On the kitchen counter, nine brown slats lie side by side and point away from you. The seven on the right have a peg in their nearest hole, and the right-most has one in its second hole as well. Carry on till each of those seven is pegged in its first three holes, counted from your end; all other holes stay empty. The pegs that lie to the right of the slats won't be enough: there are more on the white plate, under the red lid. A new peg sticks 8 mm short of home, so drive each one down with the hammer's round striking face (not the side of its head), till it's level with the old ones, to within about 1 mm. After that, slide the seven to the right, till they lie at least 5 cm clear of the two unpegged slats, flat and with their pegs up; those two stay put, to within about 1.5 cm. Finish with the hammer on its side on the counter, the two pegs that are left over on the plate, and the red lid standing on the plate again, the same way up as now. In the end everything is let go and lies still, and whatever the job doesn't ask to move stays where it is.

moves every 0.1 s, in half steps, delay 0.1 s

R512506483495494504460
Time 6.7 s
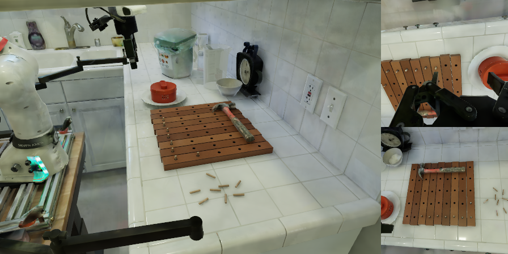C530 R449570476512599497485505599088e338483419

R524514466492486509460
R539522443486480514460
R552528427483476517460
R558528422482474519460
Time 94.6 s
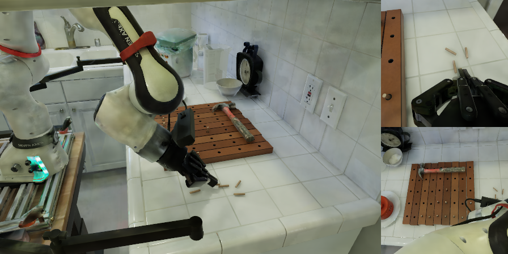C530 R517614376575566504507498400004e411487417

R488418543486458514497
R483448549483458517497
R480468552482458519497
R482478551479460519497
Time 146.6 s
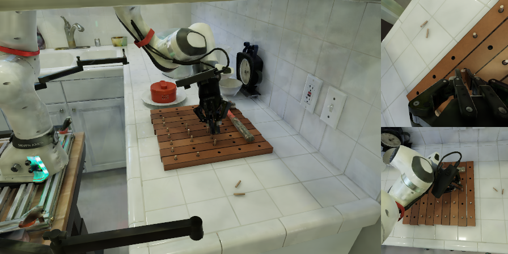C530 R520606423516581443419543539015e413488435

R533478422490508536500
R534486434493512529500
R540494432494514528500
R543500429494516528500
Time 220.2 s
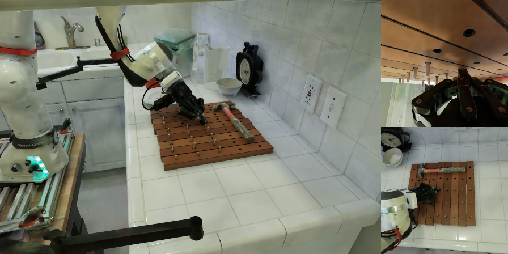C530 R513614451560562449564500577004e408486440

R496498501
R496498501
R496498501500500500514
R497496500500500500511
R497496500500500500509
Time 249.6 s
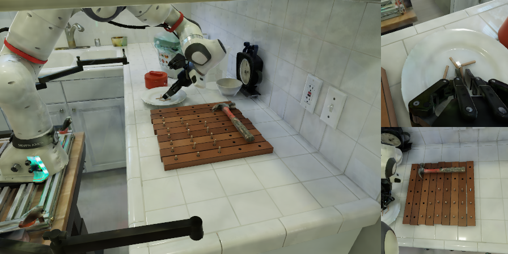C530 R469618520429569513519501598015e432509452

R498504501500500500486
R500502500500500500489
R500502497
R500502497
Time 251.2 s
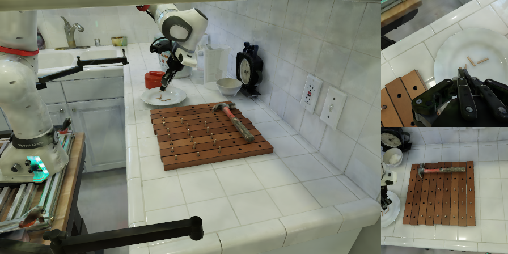C530 R468604506456589507528506596004e408487443

R484476400473516450497
R495472404474516449497
R504470409474516449497
R516470415476516448497
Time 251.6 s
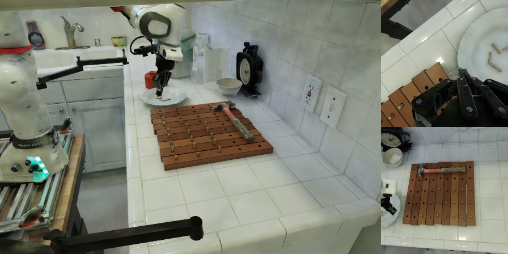C530 R466604494475597499535510593004e394480438

R527470419476518448497
R542472425477518449497
R552474427477516449497
R567474431477516449497
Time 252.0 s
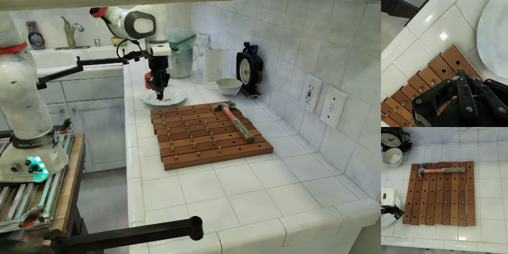C530 R470603481503599486544511589004e382477433

R578476435477518449497
R586476438478518451497
R593478443478518451497
R576478460486514463497
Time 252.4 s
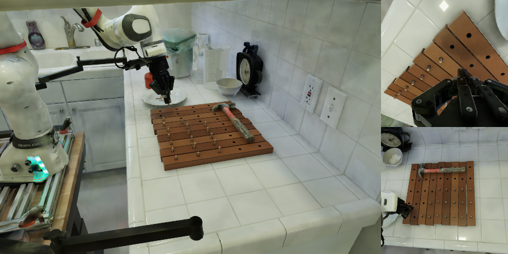C530 R479602471525593474552510585004e380476432

R582484465486514463497
R592486465484514461497
R584486471488512466497
R588496478489512470497
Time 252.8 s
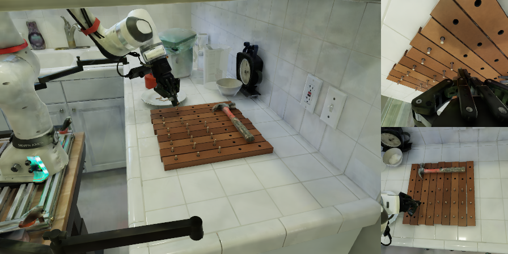C530 R487601464540585465558507581004e382477432

R587502484490510472497
R587504487490510472497
R572500491492510481497
R563500493493510482497
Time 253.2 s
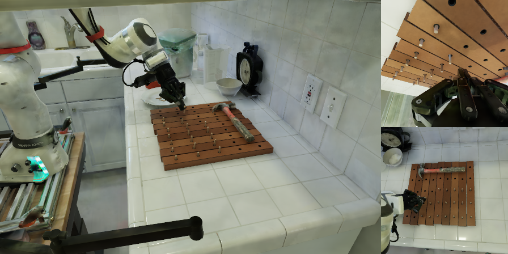C530 R494604461548579461560503580004e388478433

R562498494492510483497
R559496494492508483497
R556496493492508483497
R556494493493508485497
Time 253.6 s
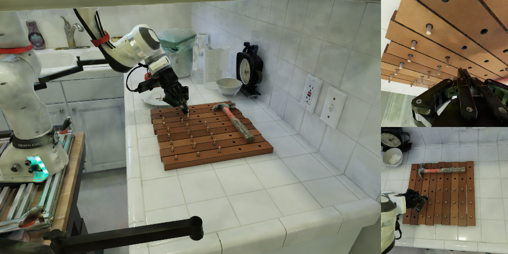C530 R497607460550577459561502579004e393479434

R552490494494508487497
R547490495493506488497
R545490495494506489497
R542492495494506489497
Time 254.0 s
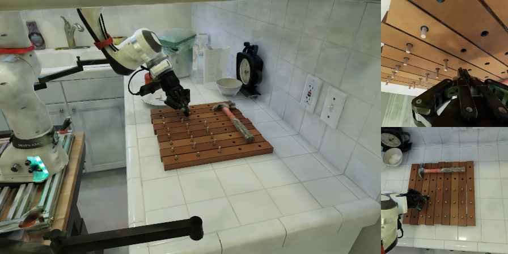C530 R498610460551576458562502579004e396480435

R542486495494506489497
R542482495496506488497
R542478495496506488497
R542476495496506488497
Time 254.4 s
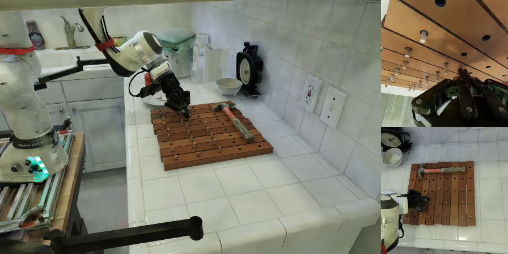C530 R498612460551575458562502578004e398481436

R542476495494506489497
R542476495494506489497
R537480498495504491497
R524490501498502494497
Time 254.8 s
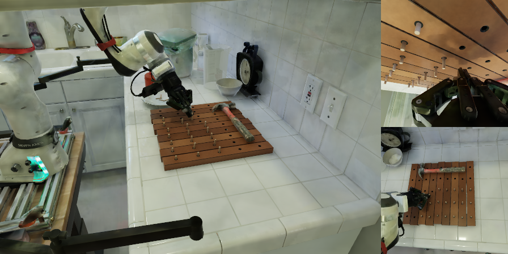C530 R501610459552573456563501577004e399481436

R511498501
R502500499
hold
R496498498
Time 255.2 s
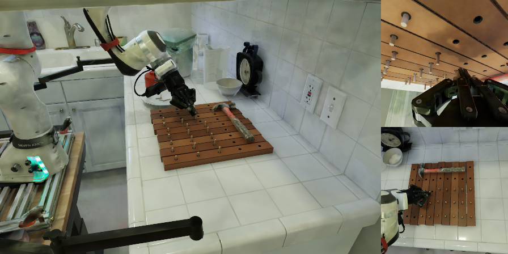C530 R504609460553572455564501577004e400482436

R496498498
R496498498
R496498498
R496498498
R496498498
R496498498
R496498498
R503504500
R510508502
R510508502
R514512504
R518516506
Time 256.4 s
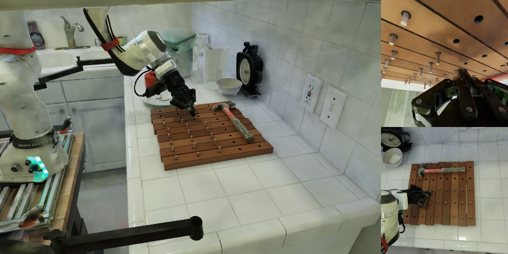C530 R504609460554572455563501577004e400482436

R521518507
R525520508
R528520509
R525518508
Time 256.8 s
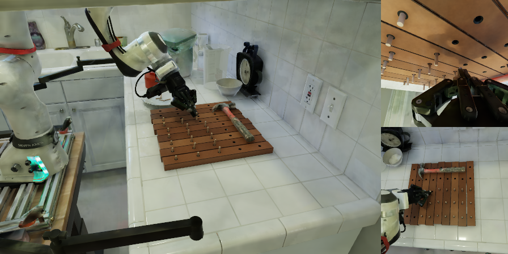C530 R505610460554572455563501577004e402482436

R523516507
R518514506
R517510505
R514508504
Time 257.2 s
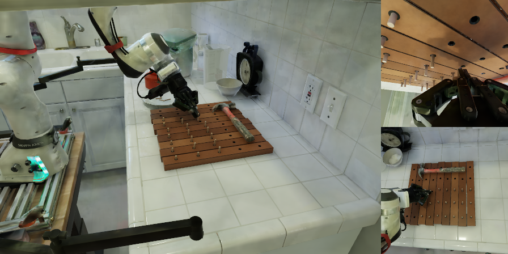C530 R507611460554572455563501577004e404483437

R512508503
R512508503
R511508501
R508506501
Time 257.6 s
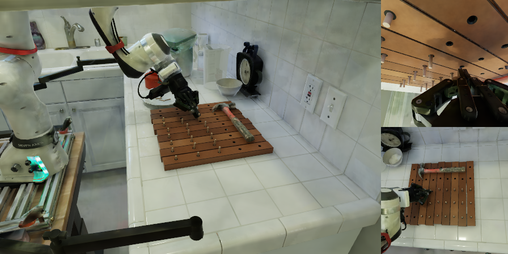C530 R507612461553572456563501577004e404483437

R506504501
hold
hold
R497496503
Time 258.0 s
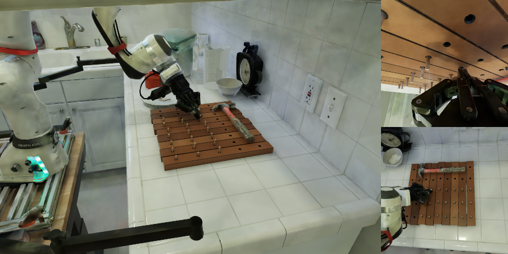C530 R509613460553572455564501577004e406484437

R497496503
R496496501
R497496500
R499496498
R499498498
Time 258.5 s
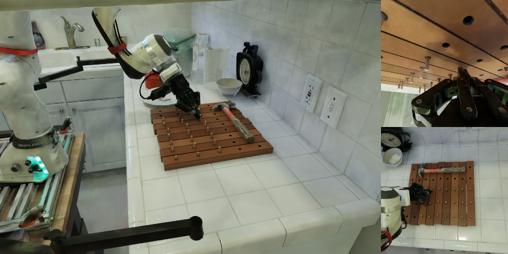C530 R508613461553572455564501577004e406484437

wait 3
R496502498
R495504497
R492508496
R489512496
R489512496
R490510498
R497508500
